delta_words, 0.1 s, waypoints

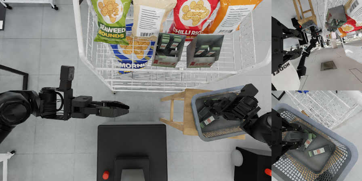R 407 798 -2, 0 100 0, 68 0 -74, 29. L -16 504 -7, 100 -1 -7, -3 -96 -27, 43. Camera 697, 3 99 11, 100 -3 0

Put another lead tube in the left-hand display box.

R tipaway 0 close 10 L right 0 tipaway 0 open 1
